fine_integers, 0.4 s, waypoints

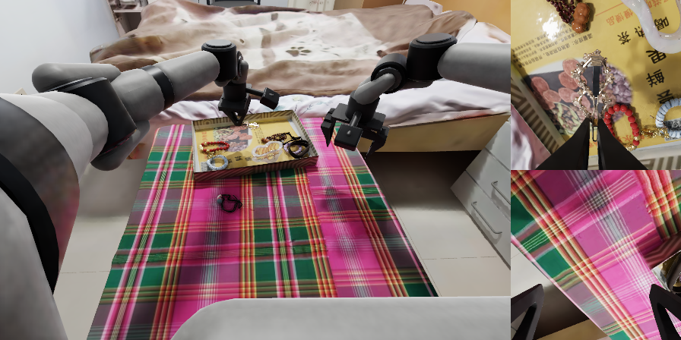R 524 -164 100, -1 0 -100, 50 87 -1, 89. L 654 104 86, 15 -2 -99, -97 20 -15, 6. Base. Camera 65 62 489, 70 -1 -71, -1 -100 0
52412,-16388,10024,-8054,-30319,86,8878,65410,10369,8643,-19184,23544,-1656,624,0,0,0

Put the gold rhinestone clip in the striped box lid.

52438,-16434,10026,-8167,-30322,300,9000,65580,10522,6530,-19184,23544,-1656,0,0,0,6
